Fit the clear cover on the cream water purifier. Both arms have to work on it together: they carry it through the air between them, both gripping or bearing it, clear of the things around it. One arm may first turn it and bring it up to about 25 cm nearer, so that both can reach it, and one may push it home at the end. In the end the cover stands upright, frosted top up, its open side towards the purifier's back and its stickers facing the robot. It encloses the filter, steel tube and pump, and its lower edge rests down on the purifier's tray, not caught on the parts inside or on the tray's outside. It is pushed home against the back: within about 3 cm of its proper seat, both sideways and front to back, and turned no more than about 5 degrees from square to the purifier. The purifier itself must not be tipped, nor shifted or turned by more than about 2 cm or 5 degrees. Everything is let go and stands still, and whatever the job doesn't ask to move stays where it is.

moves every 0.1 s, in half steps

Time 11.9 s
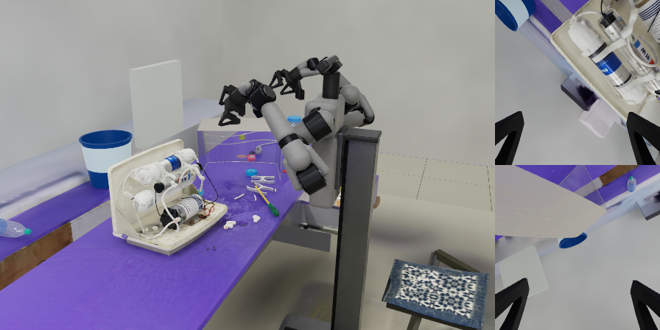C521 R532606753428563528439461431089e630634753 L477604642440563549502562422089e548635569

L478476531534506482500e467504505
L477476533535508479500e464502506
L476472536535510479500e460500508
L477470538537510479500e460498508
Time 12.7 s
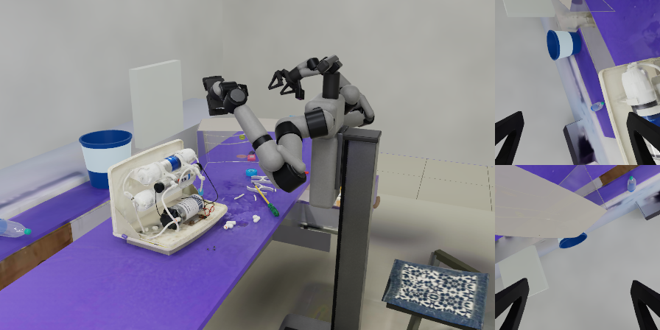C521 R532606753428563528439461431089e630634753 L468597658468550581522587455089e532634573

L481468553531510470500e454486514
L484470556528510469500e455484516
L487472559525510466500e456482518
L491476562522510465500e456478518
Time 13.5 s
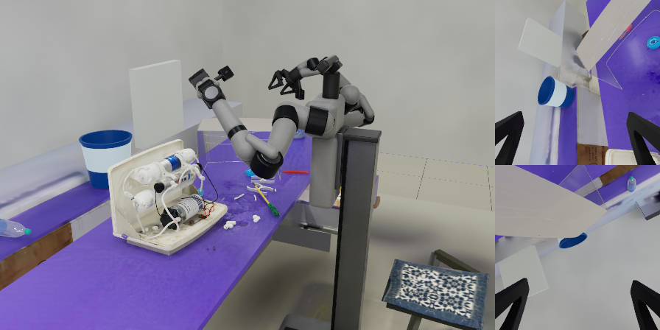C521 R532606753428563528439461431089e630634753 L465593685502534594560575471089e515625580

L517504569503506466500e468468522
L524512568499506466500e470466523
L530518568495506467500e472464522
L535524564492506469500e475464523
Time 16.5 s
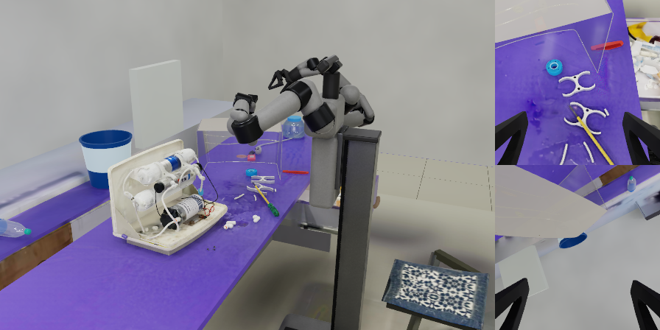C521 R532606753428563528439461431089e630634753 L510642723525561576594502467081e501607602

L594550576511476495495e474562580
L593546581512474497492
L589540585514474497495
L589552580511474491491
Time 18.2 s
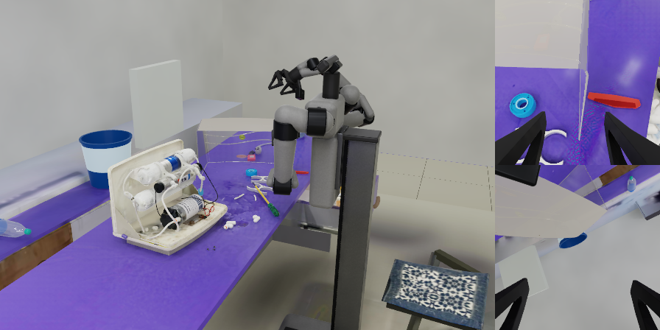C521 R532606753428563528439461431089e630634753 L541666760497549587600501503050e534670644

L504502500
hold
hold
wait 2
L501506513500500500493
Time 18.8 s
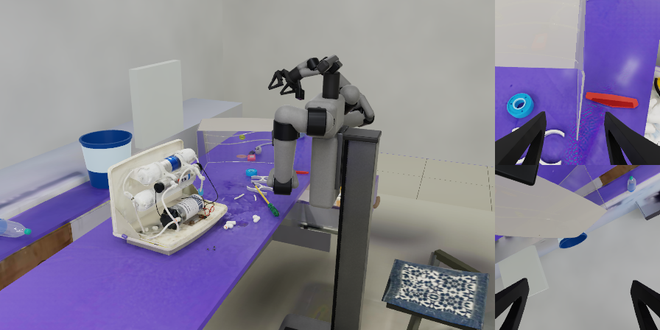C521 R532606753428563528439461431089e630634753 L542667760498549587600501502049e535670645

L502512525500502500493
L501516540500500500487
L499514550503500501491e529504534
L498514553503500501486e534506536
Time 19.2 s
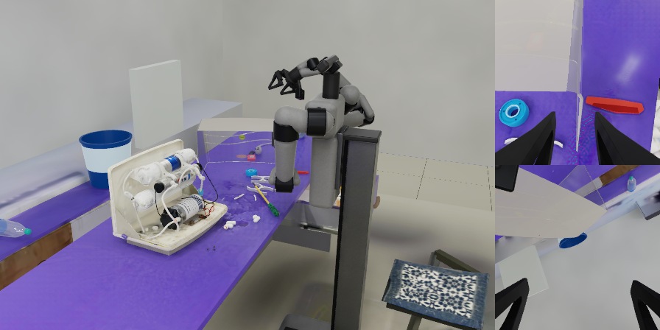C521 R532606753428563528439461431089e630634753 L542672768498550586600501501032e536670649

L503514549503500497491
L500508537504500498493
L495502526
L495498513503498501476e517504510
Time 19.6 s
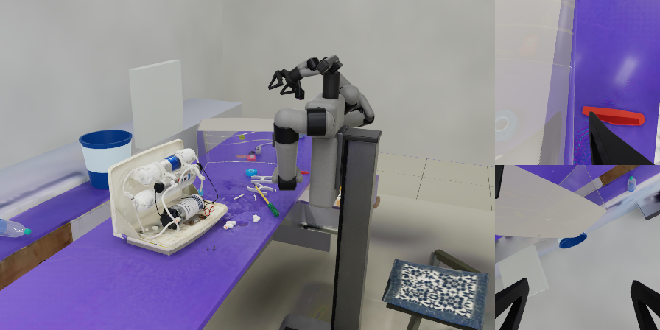C521 R532606753428563528439461431089e630634753 L543674774499549587600501500017e539670654

L494496507500498500476e516504507
L496496502500498500490
L498498501
L496496502
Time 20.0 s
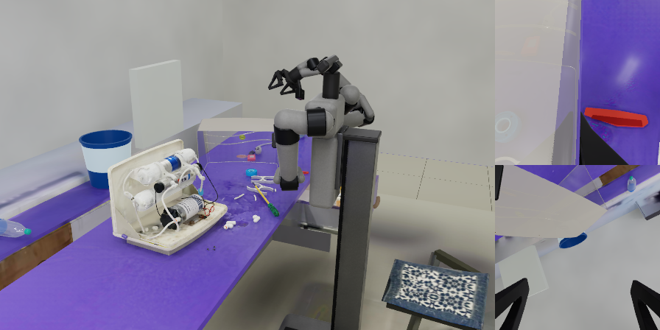C521 R532606753428563528439461431089e631634752 L543674774499550587600501501004e541670654

L496496502
L498496501
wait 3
R502500504493498503500 L490484497500502494497
R503498507486498508500 L483468496498502490497
R506496521470494517495 L473448492499504487496
R509498529459492521495e501546480 L471440488498508486496
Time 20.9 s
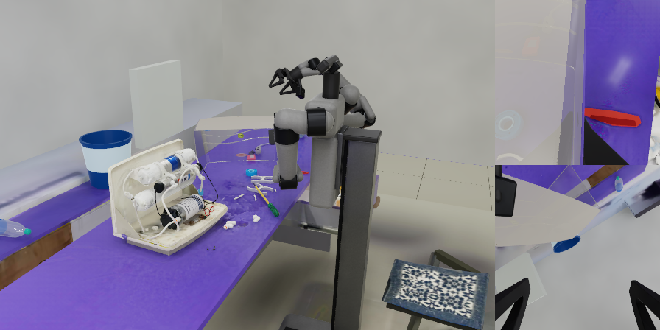C521 R532606756423561518444448436086e631637751 L539668773504551586600493500004e539669655

R513500542442490526489e497554477 L471444471499516487496
R514488546436488535493 L477452453500522489496
R515486557431488537488 L482472430498530494496
R513496557429486533492 L485488415497536497497
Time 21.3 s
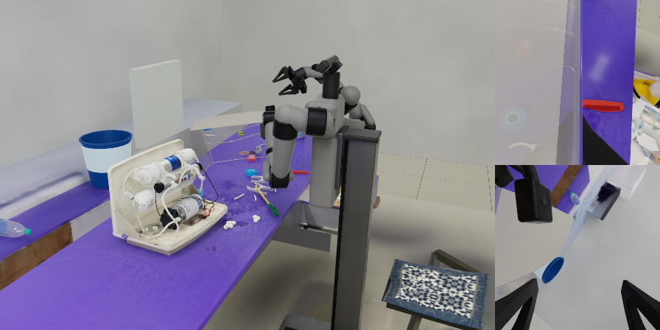C521 R534605765411543486464414464070e631645747 L534659763521551584598485484004e529666650

R509504559430486531487 L483496410498540501497
R509504559434488529492e480534498 L482502408498540501497
R506508558440488527487e473534502 L480504409499540503497
R505500559446488526492 L480504409499540503497
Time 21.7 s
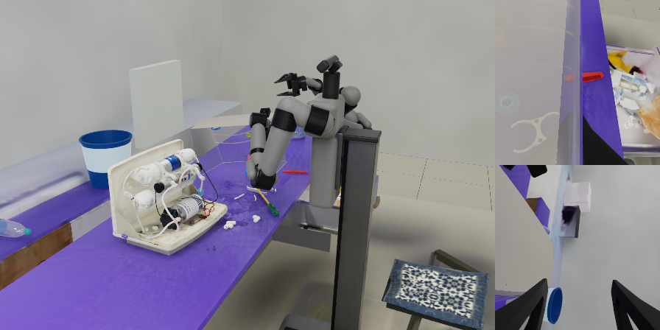C521 R535608777408514463483402505053e629651746 L529659745543550575590485459004e515658631

R502500558450490525487 L477504412499540503497e438420400
R497506557451490522492 L474504416496540502497e448416409
R494510554456488520487 L467504420497540503497
R492508555458490519492 L465506424497538503497
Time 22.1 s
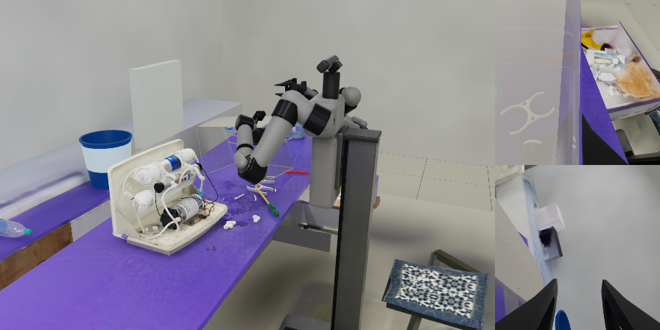C521 R534611789411487457495408538036e625652749 L525659730561550561575485436004e506645615

R488510555461490516487 L466506427496538502497
R487510553463490515492 L462504429497538503497
R486514551469492513487 L465506430499538503497e487450469
R485516547471492509492 L465510430499538503497e489456474
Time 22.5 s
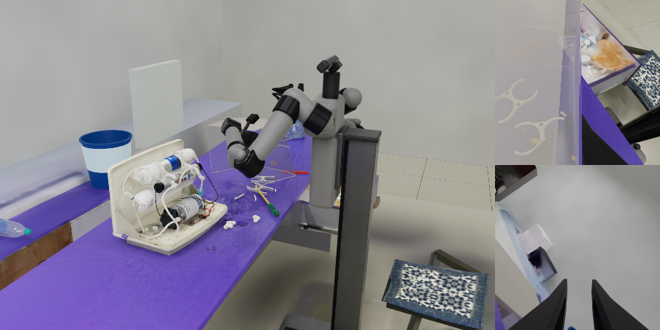C521 R532615799416467458500421562019e620651754 L518659717575551543556486419004e503637609

R483520548473492509488 L466514434502536504497
R481520544477492507493 L472520438503534503497
R481520542480494504488 L481532447506524504497
R480518541482494503494 L488538455508516503497e504480477
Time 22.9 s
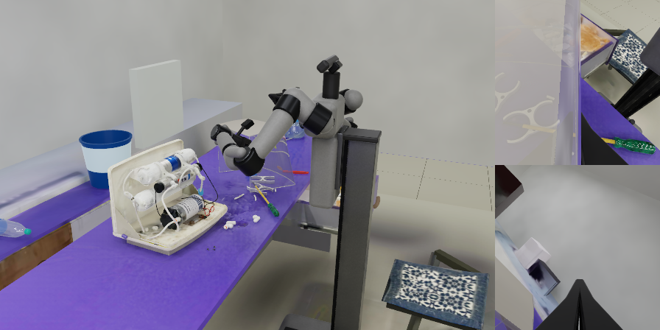C521 R528621808419458460498433574000e613650758 L513664707581551530539491408004e503634606

R477522540481494501500 L498542464508508503497e505478474
R476524536483494500500 L501536471508502503497
R475526534486494497500 L499526481505500502497
R474530532485492495500 L498522486503500501497
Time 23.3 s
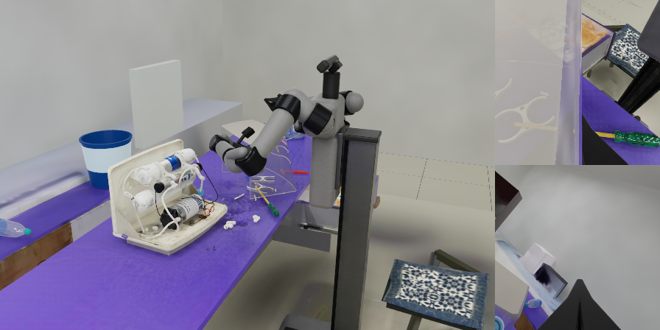C521 R523628815419456461493442581000e605649761 L514669703581550530537497407004e504632602

R473528528488492492500 L498512490501500502528e496476495
R471528525489494489500 L499508492499500503528e492470497
R471530518490492487500 L489504489497486503531
R469534515491492484500 L480496489498472505513
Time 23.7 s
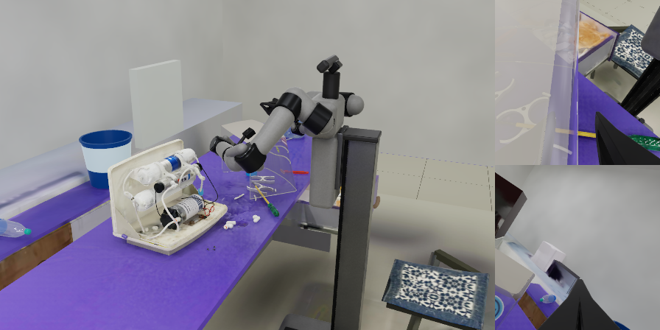C521 R518635820417460461484450585000e598647764 L514670703579550535541498409036e505629600

R468538511494490479500 L478498479493458505522
R465538505496490476500 L477498475493450505517
R466534501498488473500 L473500472493446505514
R466536497499488470500 L473502470493444505505
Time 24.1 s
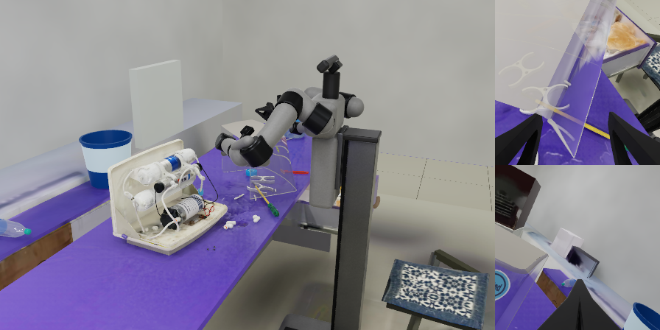C521 R511644821414474456470457585000e592642766 L509666701561552560570500429058e510619588

R467538492499488466500 L484500461494446502496
R467538488500486463500 L497496451494446502500
R468536485500486459500 L519496451496456500480e551404455
R470532484503486455500 L534492456499466498484e550408469
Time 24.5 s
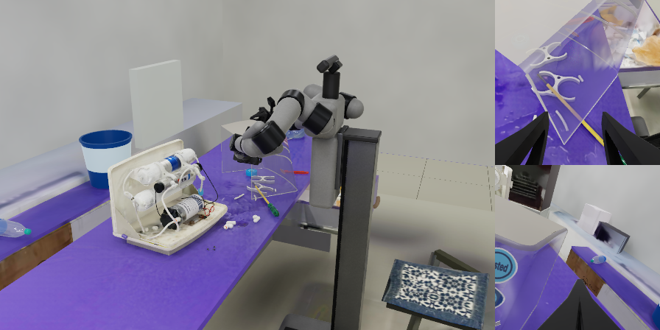C521 R505654817415497448451469582000e589637768 L512665694539552576589497455040e518606579

R471532477505486448500 L542484481502484499473
R469530472504484446500 L546480503505496502482
R473526470507484448500 L561488523506506500478
R475522469507486449500 L566494529506510498490
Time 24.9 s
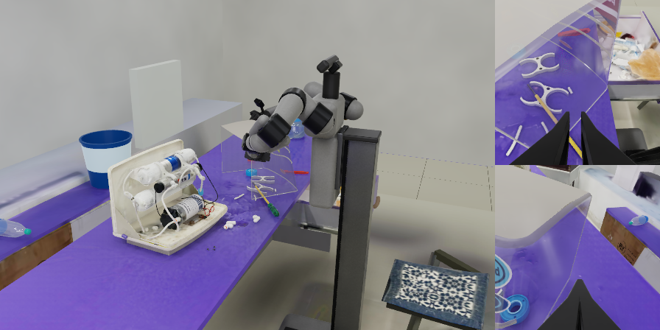C521 R499662811426528439434490575000e589628771 L523662696538548579590498457005e520601578

R479516470506488457500 L562494542506512498490e472524527
R482510477506490463500 L557492550506512500500e465526536
R488506487505494474500 L534494540505510502500
R491500489503494486500 L521498526503508503500
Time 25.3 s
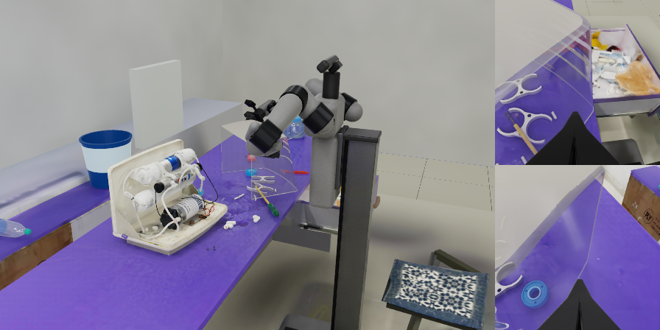C521 R497664808438546437430503571000e587621772 L534660704546543578587497451000e515607583

R495500489500496494500 L508504510
R496504491 L501504502e496490506
R498504494 L498506496e500486504
L495502498
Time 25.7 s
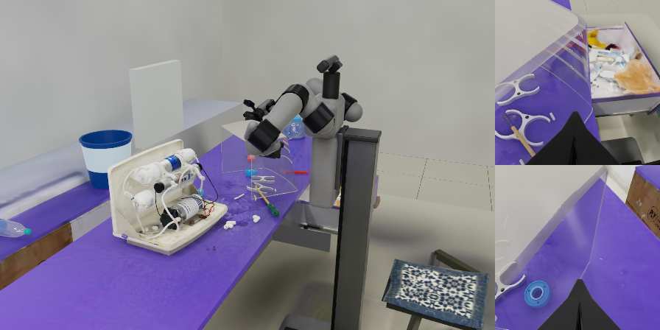C521 R497665807439547436429504570000e586621772 L535661705546544577586497450000e514607584

L496500500
hold
hold
hold
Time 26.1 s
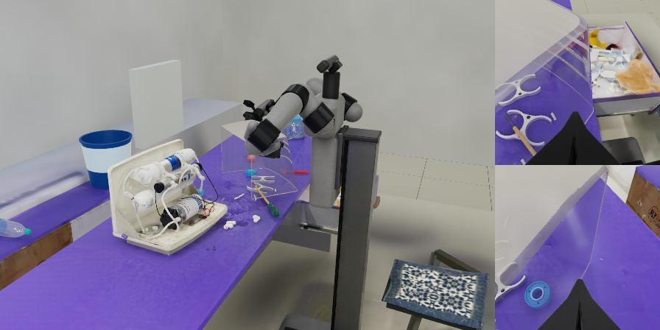C521 R496665807439547436429505570000e586621772 L534661705546544577586498450000e514607585

hold
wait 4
R502500488500498500500 L497496510500498500500
R502498478 L495492519499496498500
R505496474500498500500 L495492526
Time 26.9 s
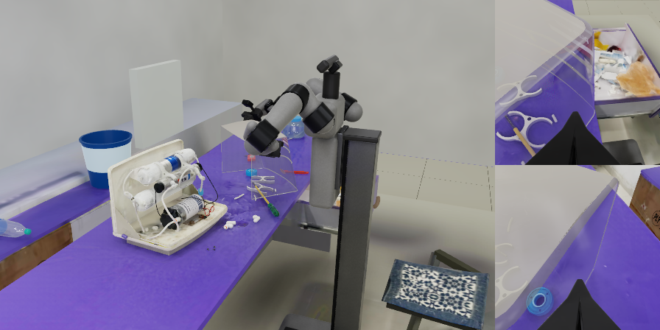C521 R495664802441547434427504568000e588620773 L534660707545544578587497451000e513607586

R514504481 L492492527498498501500e478486531
R513506484 L492496523e480478530
R512506487 L492494518
R512506487 L492492516
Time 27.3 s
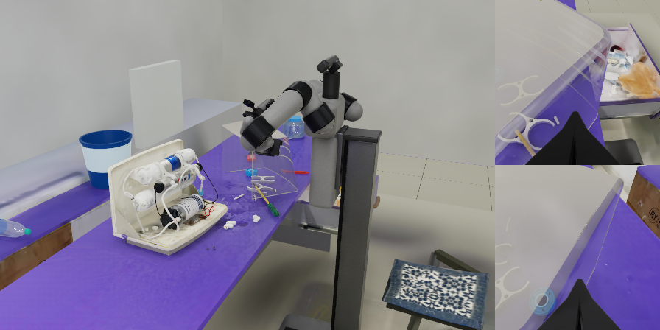C521 R497663801439549437429502570000e592617773 L534661710545545577587495452000e510605590

R509506479 L493492514
R504490477496494500500 L490478513e495474513
R502474478497492499500 L486464512e496460512
R495450483498492501500 L479442517509500507500
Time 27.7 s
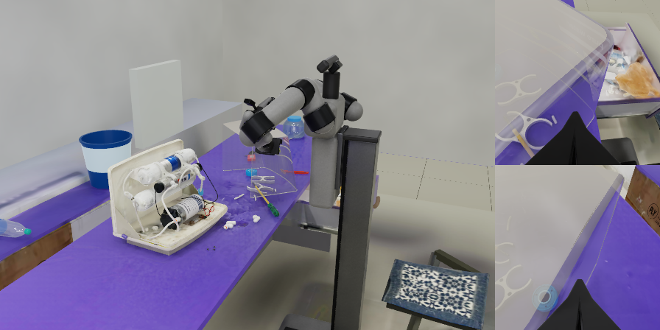C521 R498662802439551439430504572000e594614773 L533659710546546576587493452000e510601591

R489432485499492503500 L479428522511500506500
R481412484500490506500 L474422521511498506500
R479410485500490504500 L472422522509498507500e507448506
R480426482499490503500 L472434520509498507500e506448510
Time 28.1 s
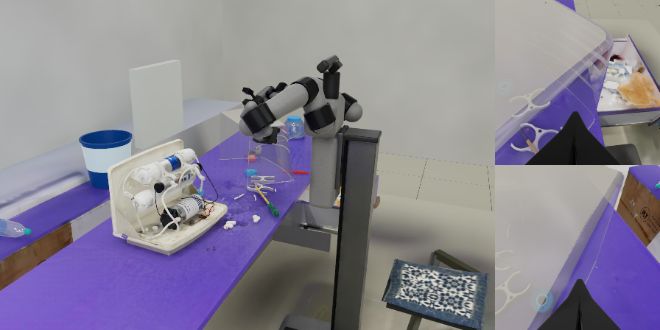C521 R495647805438552441431501573000e594609774 L530647712545544578587496452000e511594591

R482440482500490504500 L473442520509500507500
R486460477497488503500 L483458516506500504500
R493476477496490502500 L486466514506500504500
R494486474494490502500 L487478512506498504500
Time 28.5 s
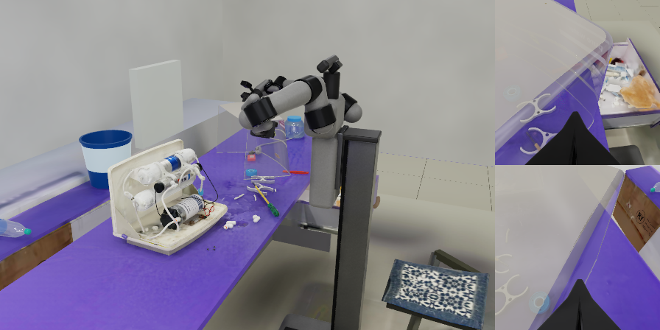C521 R493641806438552442431499573000e592608774 L529642713545543578587497451000e512590592

R496492474494490502500 L489482511506498504500e501484508
R496492474494490502500 L489482511506498504500e501484508
R496492476496490502500 L489482511504498505500
R496492476496490502500 L489484511506498504500
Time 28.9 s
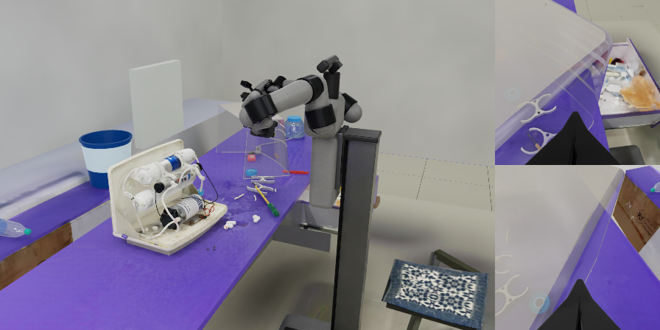C521 R493641806438552441431499573000e592608774 L529642713545543578587498451000e512588593

R496492476494490502500 L489486511506498504500
R496492476494490502500 L489486511504498505500
R498492475494490502500 L489486511
R498492475496490502500 L489486511
R498492475496490502500 L489486511505498502500
R498492473496490502500 L489488511
R498492475496490502500 L489486511
R498492475496490502500 L489486511
R498492473496490502500 L489486511505498502500
R498492473496490502500 L489486509505498502500
R497474467496488502500 L483468500505500502500
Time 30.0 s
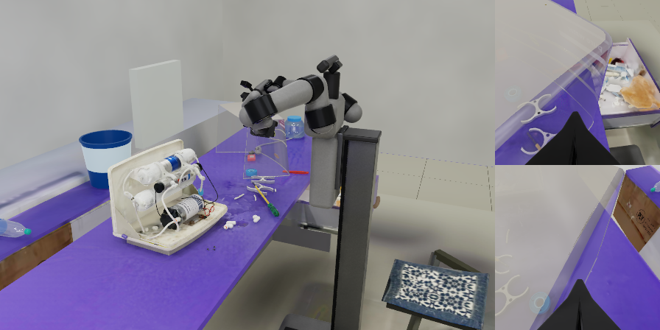C521 R493641805438552441431500573000e592607774 L529641713546543578587497450000e513587592

R499456461497488503500 L475452491
R501434454495486504500 L463432483505500507500
R501422450495482504500 L458422482505498507500
R501412444497478503500 L454412473507498506500e557442475
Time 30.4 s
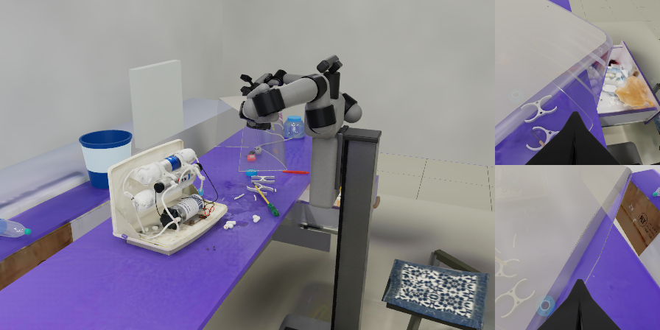C521 R494632802440553440429500571000e594603774 L525631708548543577585497448000e519581588

R502404436495476504500 L453406465504500505500e566442475
R502394432495478504500 L447398461505500507500
R503390434495478504500 L447396461505498507500
R502392426495476504500 L449406454
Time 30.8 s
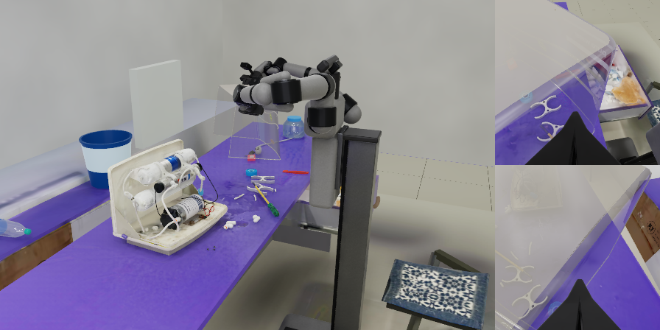C521 R494616796445553436425501566000e595597773 L517614700549543576585499447000e531573583

R499396418496476506500 L451412449503500503500
R498406410496480506500 L452420442503494503500
R500410405496482506500 L455424438503488501500
R499414397496486506500 L455430432503482501500
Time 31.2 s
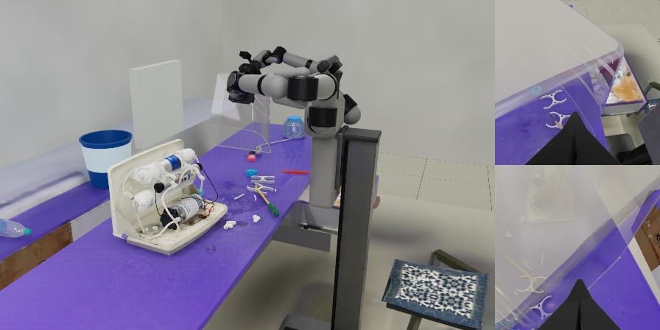C521 R494603784448552433422502562000e597592772 L507600687545543579587498451000e543570578

R497418391496486506500 L455436428503482503500
R496428385498486505500 L456444423503482503500
R495432383498488505500 L460446423503482501500
R497438380498488505500 L459452422503484501500
